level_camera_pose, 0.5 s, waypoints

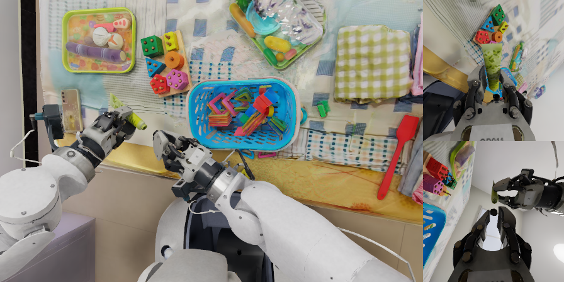R -259 458 -49, -83 0 55, -29 -86 -43, 15. L -338 458 -5, 8 84 54, 48 -51 71, 28. Camera 701, -30 95 -11, 95 31 0
R435615238417500555471414457015 L416614249508584554548449571028

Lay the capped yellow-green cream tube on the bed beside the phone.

R434614238416500555471415456000 L418613249508582556547447571000
